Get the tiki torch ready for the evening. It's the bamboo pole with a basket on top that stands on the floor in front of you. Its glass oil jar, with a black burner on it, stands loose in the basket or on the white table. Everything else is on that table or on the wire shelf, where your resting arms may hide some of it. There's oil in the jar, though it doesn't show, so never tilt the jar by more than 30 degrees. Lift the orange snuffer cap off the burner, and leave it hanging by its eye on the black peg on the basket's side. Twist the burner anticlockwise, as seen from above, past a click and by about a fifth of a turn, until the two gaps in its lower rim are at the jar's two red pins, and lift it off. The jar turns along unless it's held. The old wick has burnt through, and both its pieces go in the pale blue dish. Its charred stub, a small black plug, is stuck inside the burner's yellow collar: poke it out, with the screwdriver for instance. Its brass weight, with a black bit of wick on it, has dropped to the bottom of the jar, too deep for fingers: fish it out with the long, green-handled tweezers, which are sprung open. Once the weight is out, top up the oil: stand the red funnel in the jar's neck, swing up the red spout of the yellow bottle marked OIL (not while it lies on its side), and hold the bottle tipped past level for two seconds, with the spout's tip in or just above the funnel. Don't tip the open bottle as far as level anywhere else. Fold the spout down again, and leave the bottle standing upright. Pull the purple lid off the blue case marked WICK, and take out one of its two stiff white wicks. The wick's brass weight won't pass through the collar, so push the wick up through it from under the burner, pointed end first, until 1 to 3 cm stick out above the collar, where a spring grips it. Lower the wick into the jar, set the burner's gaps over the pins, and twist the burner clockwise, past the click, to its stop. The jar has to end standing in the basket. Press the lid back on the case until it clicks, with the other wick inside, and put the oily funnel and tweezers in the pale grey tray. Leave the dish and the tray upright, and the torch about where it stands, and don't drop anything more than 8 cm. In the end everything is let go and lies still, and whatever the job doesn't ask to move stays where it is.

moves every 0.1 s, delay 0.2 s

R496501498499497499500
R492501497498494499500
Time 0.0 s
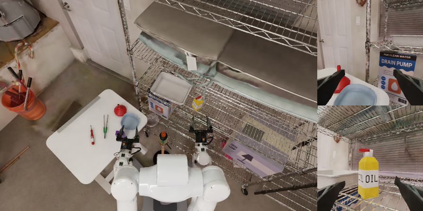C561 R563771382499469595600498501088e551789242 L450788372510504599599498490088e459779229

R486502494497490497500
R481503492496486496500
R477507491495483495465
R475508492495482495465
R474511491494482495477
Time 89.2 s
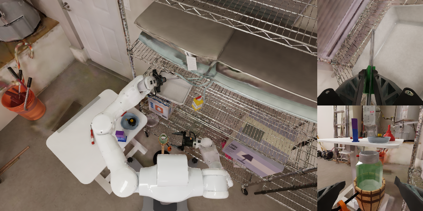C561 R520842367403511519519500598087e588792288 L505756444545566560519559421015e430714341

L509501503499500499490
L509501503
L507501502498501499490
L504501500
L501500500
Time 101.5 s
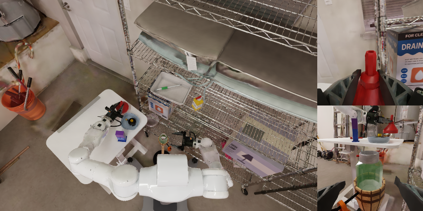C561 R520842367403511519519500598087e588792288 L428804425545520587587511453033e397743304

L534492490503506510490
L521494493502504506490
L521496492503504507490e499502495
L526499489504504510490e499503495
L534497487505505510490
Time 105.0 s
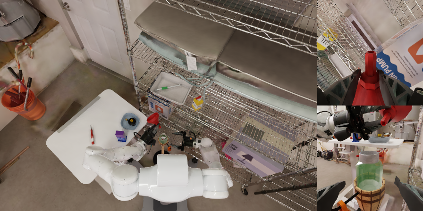C561 R520842367403511519519500598087e588792288 L496810387560491579453576544033e408759312

L509506487514504512490
L510507487515504512490
L510507487515504512490e503512492
L508508487514504512490
L507507487514504512490
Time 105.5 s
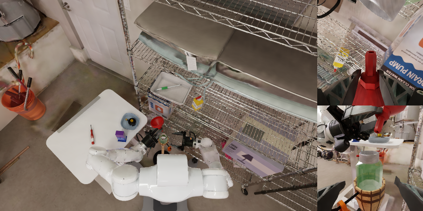C561 R520842367403511519519500598087e588792288 L501812380569484571443550566032e411763312

L508506488514504512490
L507506490512503510490
L505504492509502507490e501510487
L504503493508502506490e500510485
L502504494507501506490
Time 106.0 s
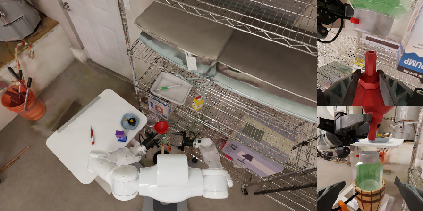C561 R520842367403511519519500598087e588792288 L506815374577482562442520579032e411767309

L501504496507501506490
L502504494506502505490
L503504495505502504490e501508487
L503503494505501504490e501510484
L501502496503500502490
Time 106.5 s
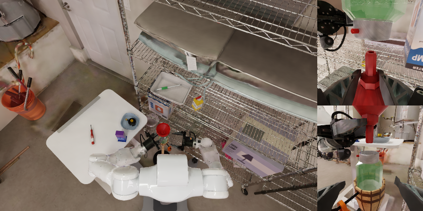C561 R520842367403511519519500598087e588792288 L507816371580482557443505582032e411770305

hold
hold
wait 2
L500505500
L500508501
L499515501
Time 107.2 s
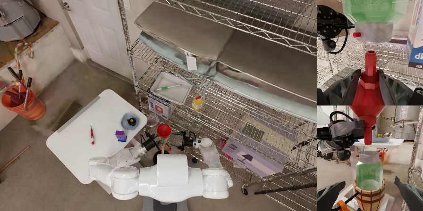C561 R520842367403511519519500598087e588792288 L508817370581482556443500582032e412772301

L499518500499500501490e509512492
L500515500e507512488
L498511501
L499509501
L500510500
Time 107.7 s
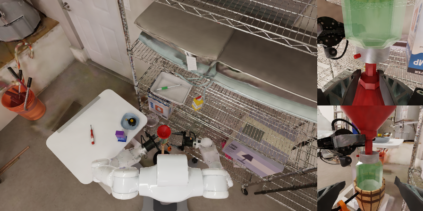C561 R520842367403511519519500598087e588792288 L508823370581483556443500582032e415776299

L500509500e507509491
L500507499e506509488
L499507500
L500507501
L500506500
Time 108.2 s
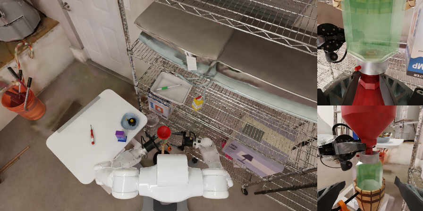C561 R520842367403511519519500598087e588792288 L508827371581483556443500582032e418780296

L499503500500500500514e503505493
L500501499500500500514e502504492
L500500500500500500512
hold
hold
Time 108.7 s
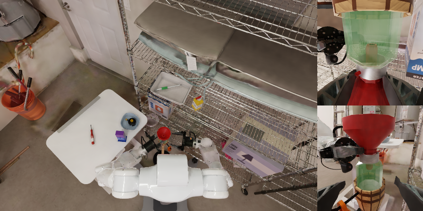C561 R520842367403511519519500598087e588792288 L508829371581483556443500582044e420782295

hold
hold
L500500500500500500515
L500500500500500500515
L500500500500500500509
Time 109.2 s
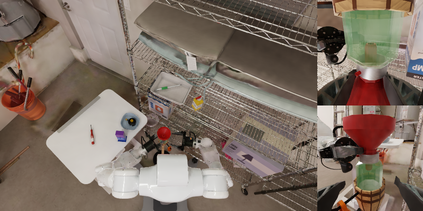C561 R520842367403511519519500598087e588792288 L508829371581483556444500583047e420782295

hold
hold
hold
hold
L500501499499500500515
L500501500499500500515
